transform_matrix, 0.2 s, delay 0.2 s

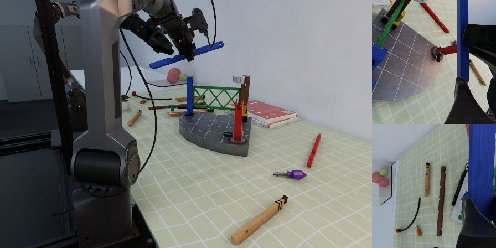R 356 84 280, 65 54 -54, -1 -70 -72, 19. L 302 140 289, 47 -75 -47, -43 -65 62, 23. Camera -46 -676 337, 42 84 -34, 89 -45 0
right matrix: 0.764 -0.006 0.645 0.356 -0.466 -0.697 0.545 0.084 0.446 -0.717 -0.535 0.280; gripper: 0.019
left matrix: 0.775 -0.428 0.466 0.302 0.091 -0.653 -0.752 0.140 0.626 0.625 -0.467 0.289; gripper: 0.023

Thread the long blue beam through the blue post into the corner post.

right matrix: 0.759 0.014 0.651 0.357 -0.468 -0.683 0.561 0.085 0.452 -0.731 -0.512 0.287; gripper: 0.000
left matrix: 0.774 -0.429 0.466 0.302 0.090 -0.654 -0.751 0.140 0.627 0.623 -0.467 0.290
